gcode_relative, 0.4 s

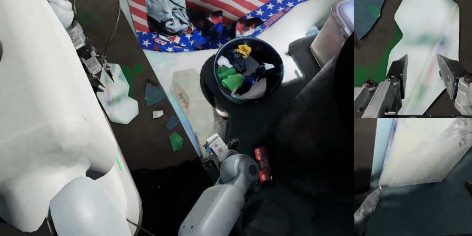R 351 -128 30, 11 36 -93, 97 17 19, 100. L 102 253 78, 16 -49 -85, -98 -15 -10, 36. Camera 134 -249 1103, 13 26 -96, 90 -44 0

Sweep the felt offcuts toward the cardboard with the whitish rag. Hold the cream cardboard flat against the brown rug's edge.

T1 G91 G1 X1.4 Y3.1 Z-11.8 A-1.9 B6.7 C-5.9 S100.4
T2 G91 G1 X-29.2 Y-6.1 Z-23.5 A1.3 B0.3 C-4.0 S35.8
